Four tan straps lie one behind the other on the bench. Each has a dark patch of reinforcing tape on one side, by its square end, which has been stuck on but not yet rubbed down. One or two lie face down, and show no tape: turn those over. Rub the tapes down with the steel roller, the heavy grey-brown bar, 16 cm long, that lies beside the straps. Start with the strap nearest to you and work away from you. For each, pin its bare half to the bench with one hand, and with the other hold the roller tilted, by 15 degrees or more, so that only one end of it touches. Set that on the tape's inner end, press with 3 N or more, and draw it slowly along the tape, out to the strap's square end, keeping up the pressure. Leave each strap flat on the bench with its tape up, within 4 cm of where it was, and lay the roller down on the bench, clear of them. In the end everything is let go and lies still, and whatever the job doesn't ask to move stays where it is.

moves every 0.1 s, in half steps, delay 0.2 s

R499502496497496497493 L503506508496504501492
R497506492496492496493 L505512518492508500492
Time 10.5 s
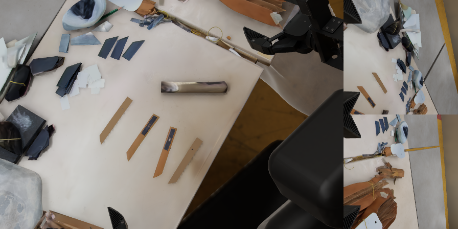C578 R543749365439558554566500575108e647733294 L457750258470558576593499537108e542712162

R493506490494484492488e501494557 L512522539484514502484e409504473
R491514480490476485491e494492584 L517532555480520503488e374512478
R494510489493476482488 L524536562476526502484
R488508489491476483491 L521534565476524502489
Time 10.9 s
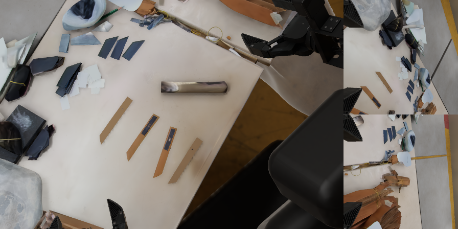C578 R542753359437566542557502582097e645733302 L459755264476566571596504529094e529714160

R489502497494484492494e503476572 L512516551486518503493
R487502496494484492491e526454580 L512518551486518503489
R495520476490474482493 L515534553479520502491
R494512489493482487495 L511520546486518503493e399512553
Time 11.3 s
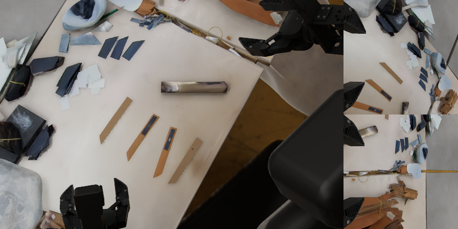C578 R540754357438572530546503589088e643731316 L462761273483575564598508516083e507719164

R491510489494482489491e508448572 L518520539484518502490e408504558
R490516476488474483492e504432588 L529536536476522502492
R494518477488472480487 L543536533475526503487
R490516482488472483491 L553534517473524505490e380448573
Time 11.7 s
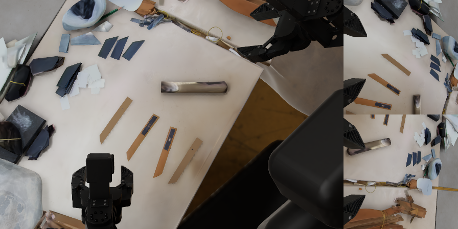C578 R538757351443581511529507596077e643721332 L467769282492585552600510499071e484720177

R490508487493482490494e484454554 L533524504479516505494e413456552
R490506490494484489491e483450553 L537528499479518505491e426462562
R497514483493476485493 L547534501477520503492
R491508486494482489495 L541526501482516502494
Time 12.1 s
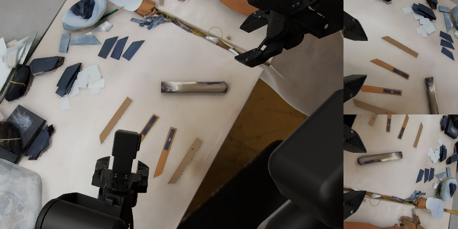C578 R537760347451587497515512598067e638713344 L477775284496592540598511485060e466716190

R487506488493482490491e461476535 L541524503483516503490e464488569
R490512479488476486492e453470540 L551532502479520502492
R494508492494482489494 L542528502483518500494
R490508487494482489491 L542526502483516503491
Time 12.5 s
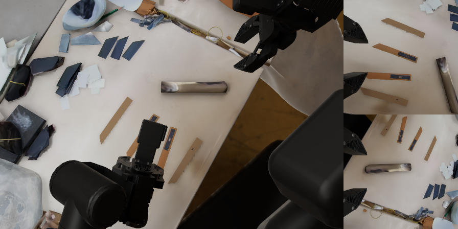C578 R536763342461590483500519598057e630708352 L487781283499597526595508471050e459713205

R490512479491478486493 L554532499477520503492e485492594
R490508487494482489495 L545530499482516502494e484484577
R491508489494482489491 L530522501485514505494
R493510485493480487492 L534524499484514502500
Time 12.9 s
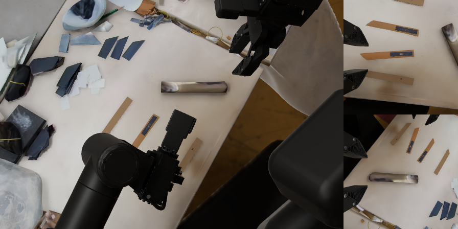C578 R534765339471592473489525596050e621702358 L497787283500599513591505459041e457714220

R493508487494482489494 L535522501486514500500
R494504494497490494500 L520514500490508502500e492476548
R493506490496488493493 L516510501493506502500e488468541
R494510483491482489493e459464516 L509508503496508504500
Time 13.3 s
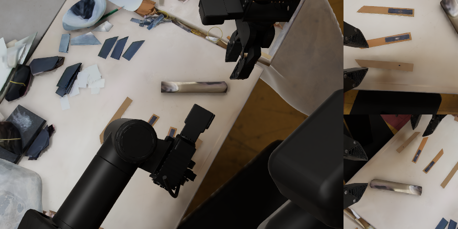C578 R533767336481592465480531593042e614697361 L504791283501600503587500452038e457712231

R494510483493482490495e458458518 L511508500496506501500
R496506499498488493500 L508506500
R497504497498490493500 Le489470520
R496504493497492494500 Le485464521
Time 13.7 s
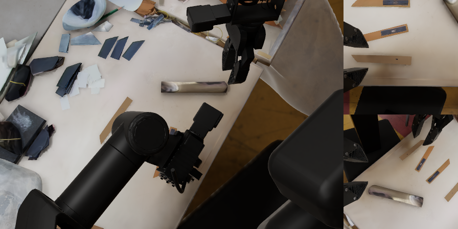C578 R532769333491591459473538588036e607692364 L506792283500600501586500448038e456709237

R496504493497492494500e476466508 L492498500
R496506493497492494500e475460509 L496500499
R497504500500492494500 Le493480513
R497504497499492496500 Le490472516
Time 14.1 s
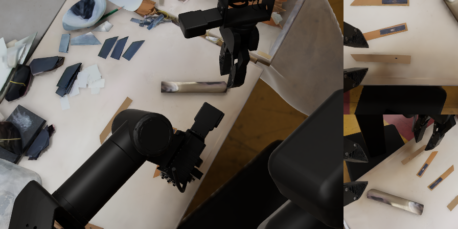C578 R531770331498590456469542585036e603688365 L506792283500600501586500448038e454705239

R497502497499494499500 L496498501
Re493486502
Re496488501
R500500506
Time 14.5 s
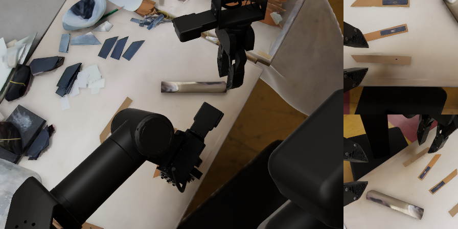C578 R531770330501589454466543584036e600685365 L506792283500600501586501448038e453703240

hold
hold
hold
hold
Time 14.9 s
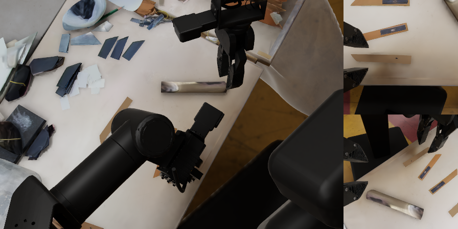C578 R531770330501589455466543584036e599684365 L506792283500600501586500448038e453702240

hold
L500504500
L500508500499502501500
L500510497
L500510497e497486509
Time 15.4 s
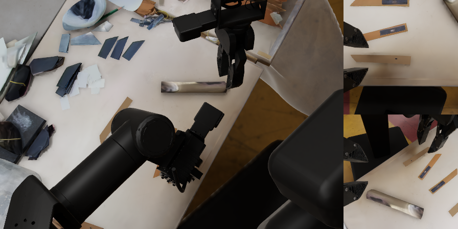C578 R531770330501589455466543584036e599684365 L506793283500600501585501448038e453702241

L500512497e494484509
L496508499
L499508499
L500510500
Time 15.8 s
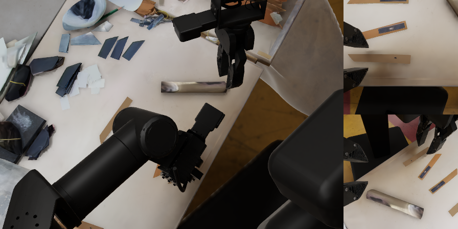C578 R531770330501589455466543584036e599684365 L506795283499600500585501447038e453701242

L500512497
L501512496e497490506
L501510496499502499500e497486509
L497508500
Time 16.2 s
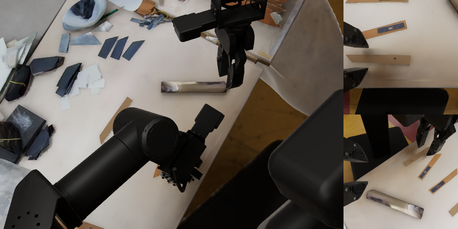C578 R531770330501589455466543584036e599684365 L506797283500600500585500448038e453701243

L497508500
L499508499
L501508496
L501508496
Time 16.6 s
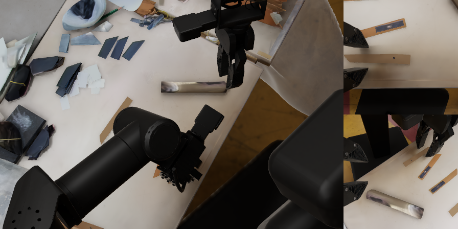C578 R531770330501589455466543584036e599684365 L506798283500600500584500447038e453700244

L500508497
L501508499e499492507
L501508499e499492507
L496508499
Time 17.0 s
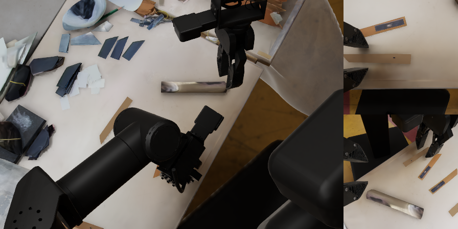C578 R531770330501589455466543584036e599684365 L506800283500600500585500447038e453700244

L499508499
L500500500
hold
hold
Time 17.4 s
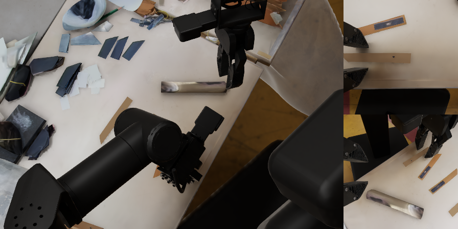C578 R531770330501589455466543584036e599684365 L506800283500600500584500446038e453700245

hold
hold
L500502500500500500473
L500502500500500500473
L497492500501500501479
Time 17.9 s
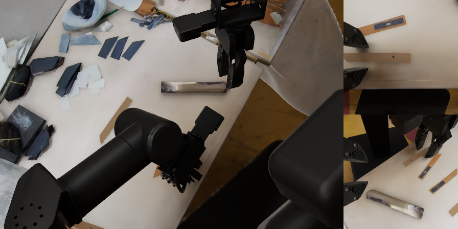C578 R531770330501589455466543584036e599684365 L506800283500600500584500446032e453699245

Re494480503 L497488500501500501491
Re494476503 L492480509509504506495
R502502507 L485476519516506510500
L481476526523510514500
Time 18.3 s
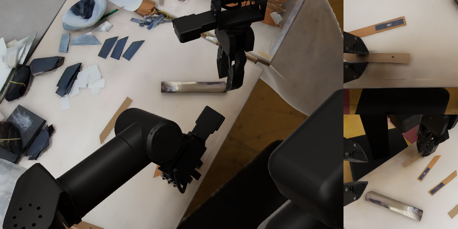C578 R531770330501589455466543584036e599682366 L505798284498600503584503445015e453699244

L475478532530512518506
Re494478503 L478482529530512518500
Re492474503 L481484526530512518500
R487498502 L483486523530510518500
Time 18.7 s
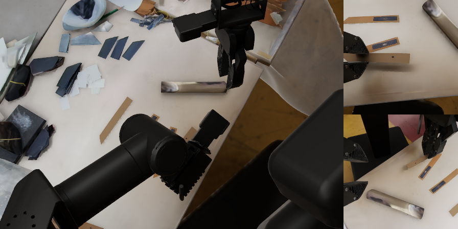C578 R531770330501589454466543584036e599681366 L501794290488597521578522442015e451698241

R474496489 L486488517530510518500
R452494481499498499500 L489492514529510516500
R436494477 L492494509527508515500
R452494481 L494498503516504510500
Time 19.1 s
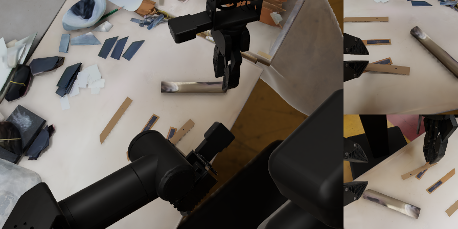C578 R526770329502589455466543584036e594679365 L496790297476585547568550446012e451700236

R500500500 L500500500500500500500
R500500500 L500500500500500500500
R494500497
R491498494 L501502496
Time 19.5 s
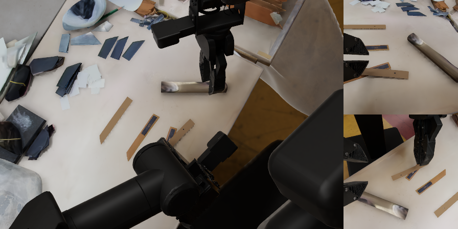C578 R521769327502589455466543584036e588680364 L495789298473580553565556448011e451701234

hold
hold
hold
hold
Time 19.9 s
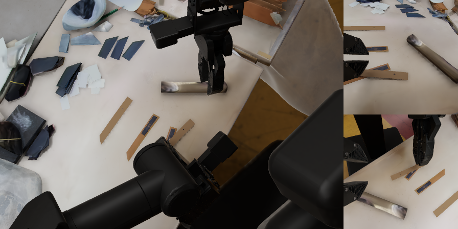C578 R520769327502589455466543583036e587680364 L495790298473580553564556448011e451701234

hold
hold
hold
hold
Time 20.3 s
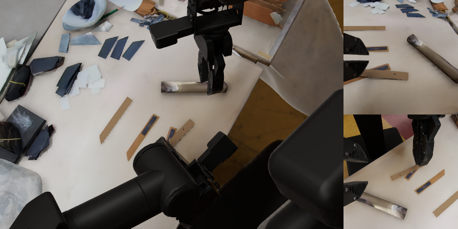C578 R520769326502589455466543583036e587679364 L495790298473580553565556448011e451701234

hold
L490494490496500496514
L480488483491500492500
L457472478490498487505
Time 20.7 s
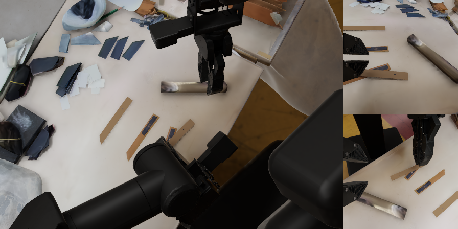C578 R520769326502589455466543583036e587679364 L495790296475582552566553447014e450699231

L447464471486498483500
Re496480501 L449464475488496489500
R500504497501498501500e492480500 L449464475488498489500
R499506501506496500500 L447466468484498482500
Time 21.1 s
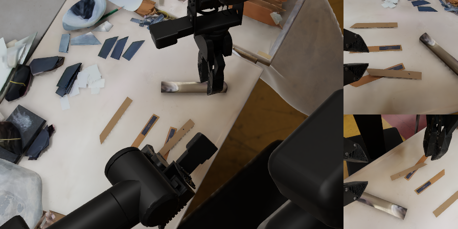C578 R520769326502589454466544583036e587678364 L487785290484589543571540443021e446688220

R497506492 L443464473487496485500e500456425
R491518480509490503500 L451466475484496482505e505466438
R484530473514484505500 L456468474478496476505
R482540455517476505500 L456472485477496478506
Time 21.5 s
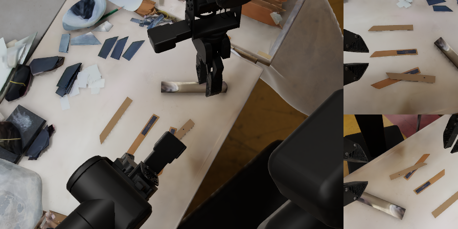C578 R518771326502591459462538584036e583677363 L479779282498596529577520439021e445679208

R478546454521474504500 L466482492476496476500
R479548449521474504500e434510470 L476486493477496475500
R479548449521474507500e437510467 L476486493477496475500
R482544455520476505500 L477488492477496475505
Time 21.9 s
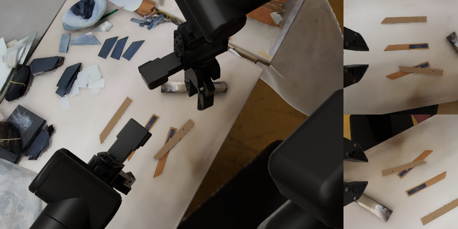C578 R514778319503596473449525582036e575680360 L474775279515598513579496439026e445674205

R485538458517478503500 L477490495480496481500
R491532469514484503500 L482494496486498486500
R492526476511488503500 L487496499488498489500e499506516
R494524480510490501500 L490496496488498489500e497508514
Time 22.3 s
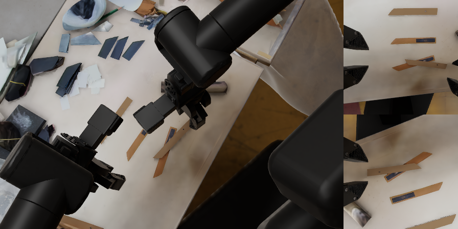C578 R509787311502599489434509575036e563683352 L470773276533594497577471443031e444672210

R495520482507490501500 L494496497490500490500
R498518484506492500500 L493498499493500493500
R498516490506494500500 L494498500494500494500
R500512492 L494498500496498496500
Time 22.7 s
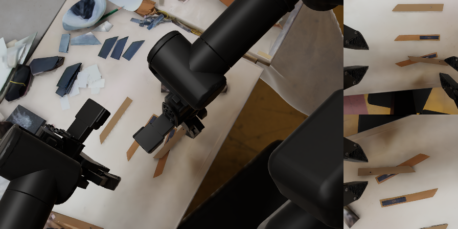C578 R507790308501600495429504571036e558685348 L469772275540591490575462446031e444672213

R501510493503498500500e489492492 L494498500496500496500
R501510493503496500500e487492490 L496498499496500496500
R499508496503496500500 L497500500497500497500
R497508497504496501500 L497498500496500496500
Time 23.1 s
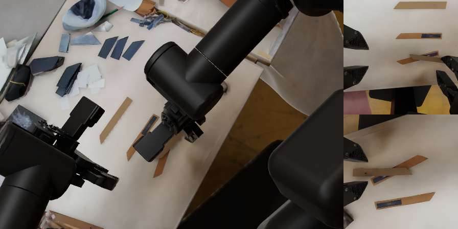C578 R506792306500600498427502569036e556686346 L468771275543589487574457448031e444672214

R500508497
R504506496 L496500501
R504504499
R506504500
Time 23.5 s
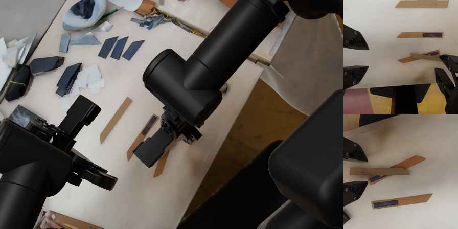C578 R505793306499600500426500567036e554686345 L468771274545588486573455449031e443672216

R506504500
R506504500
R504502499
hold
hold
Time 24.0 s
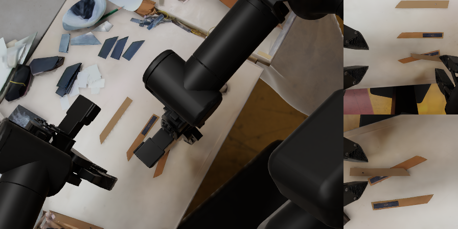C578 R506793306500600500426500567036e554686345 L468771274545588486573455449031e443672216

hold
R501504504
R504508507
R504506507
R504506504
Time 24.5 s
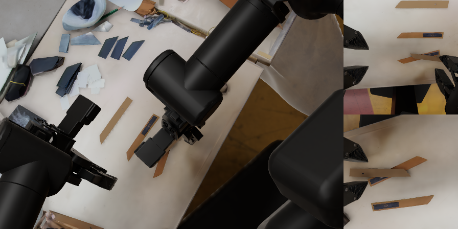C578 R506794306499600500426500567036e555686345 L468771275545588486573455449031e443672216

R506508506
R507510507
R509510506
R509510506
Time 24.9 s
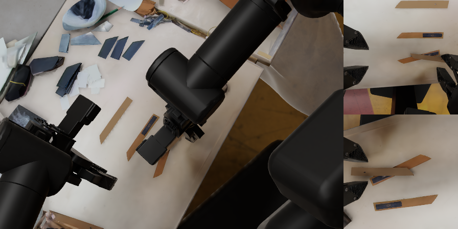C578 R507795308499600500426500567036e556686346 L468771275545588486573455449031e443672216

R507510507
R506512506
R504514501
R504512501
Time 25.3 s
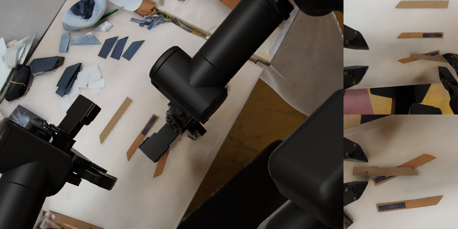C578 R508797309499600500426500567036e557687347 L468771275545588486573455449031e443672216

R501510501
R500508500
R500508500
R500508500e503518497
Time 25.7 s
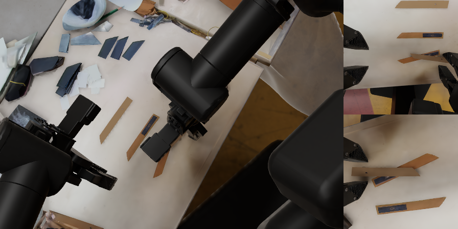C578 R508799309500600500426500567036e557688347 L468771275545588486573455449031e443672216

R501510499e503518497
R501510496
R499508499
R500500500
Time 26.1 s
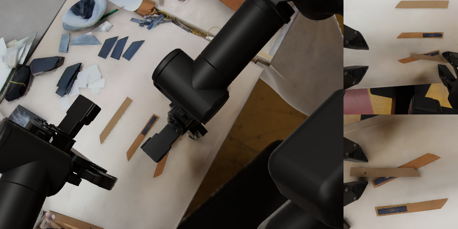C578 R508800309500600500426500567036e558690346 L468771275545588486573455449031e443672216

hold
hold
hold
R500502500500500500474
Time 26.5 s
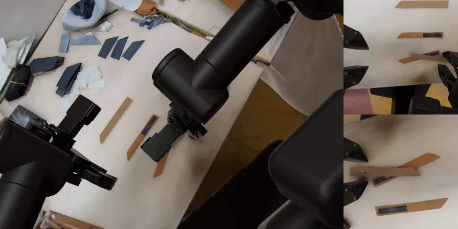C578 R508800309500600500426500567036e558690347 L468771275545588486573455449031e443672216

R500502500500500500474
R499502501500500500481
R500500503500500500493
R499498504500500500494
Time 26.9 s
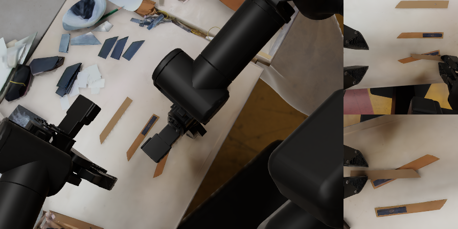C578 R509800309500600499426501567016e558690347 L468771275545588486573455449031e443672216

R499500504501500501494
R499500504503500500495
R501500501501500499505
hold
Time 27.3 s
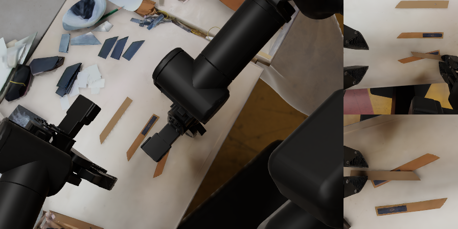C578 R509800309500600500426500567016e558689347 L468771275545588486573455449031e443672216

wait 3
R500494500
R500490500
R497480500
R497474500
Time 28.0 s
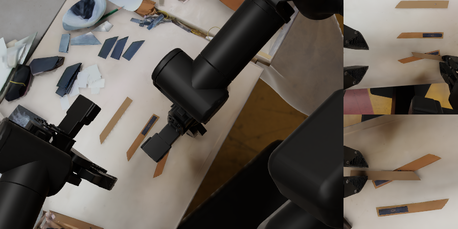C578 R509799309500600500426501567016e557689347 L468771275545588486573455449031e443672216

R496478501
R497482503
R497490503
R496496504
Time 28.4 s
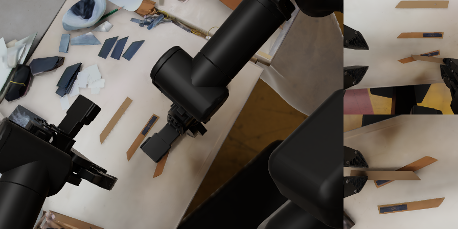C578 R509796309501600500426501567016e557688347 L468771275545588486573455449031e443672216

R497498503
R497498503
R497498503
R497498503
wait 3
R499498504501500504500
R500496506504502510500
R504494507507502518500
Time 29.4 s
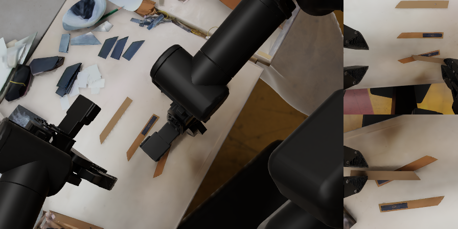C578 R508795310499600501426498567016e559688348 L468771275545588486573455449031e443672216

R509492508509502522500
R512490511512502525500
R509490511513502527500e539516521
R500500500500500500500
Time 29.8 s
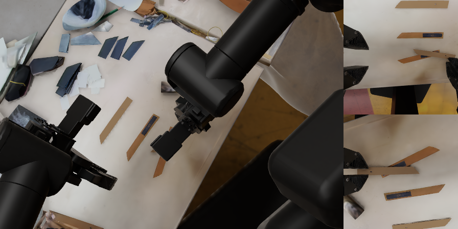C578 R507793313484598509429482568011e564690351 L468771275545588486573455449031e443672216

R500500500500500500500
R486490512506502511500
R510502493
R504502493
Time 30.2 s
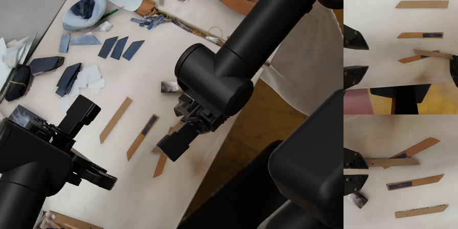C578 R507791315475596513431473567011e567691353 L468771275545588486573455449031e443672216

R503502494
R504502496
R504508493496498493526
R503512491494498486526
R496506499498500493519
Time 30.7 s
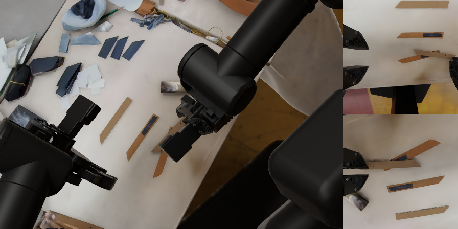C578 R508792314478597511430476568017e567691353 L468771275545588486573455449031e443672216

R494504500498500493507
R500510497494500489500e479480490
R494508500496498487500
R497510503496498487500
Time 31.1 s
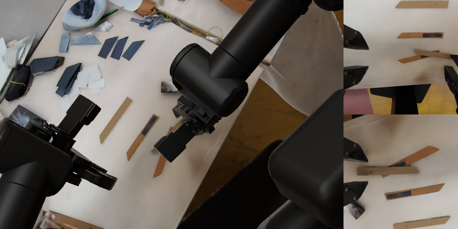C578 R508794312485599506429485569036e563689351 L468771275545588486573455449031e443672216

R496510499496498487500
R497510500497500489500
R494510500496500490500
R497512500496500490500
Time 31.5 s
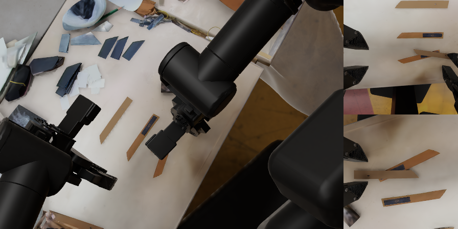C578 R508796311494600503427494568037e560687349 L468771275545588486573455449031e443672216

R497510500497500492500
R497510500
R497512503
R500512503e504520499
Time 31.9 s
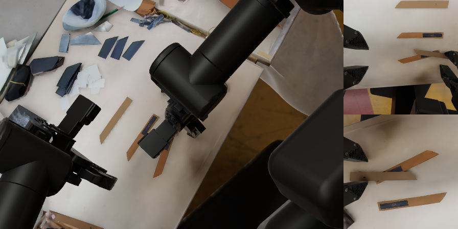C578 R507798310500600499427501568037e557686347 L468771275545588486573455449031e443672216

R503510500e506524497
R503510497
R501508499
R500508500
